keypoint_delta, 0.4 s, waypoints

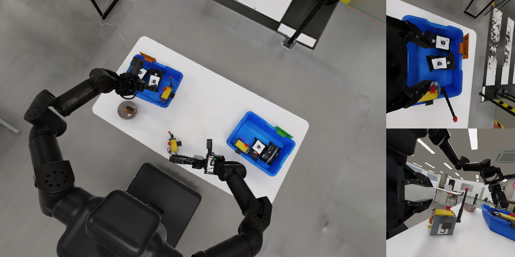R -112 1025 27, -98 9 15, 13 96 23, 40. L -258 1043 447, 22 88 41, 91 -3 -42, 99. Camera 1152, 0 98 17, 100 0 0

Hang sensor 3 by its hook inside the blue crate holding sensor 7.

R500500500500495499501504501 L525513548486504510488498493
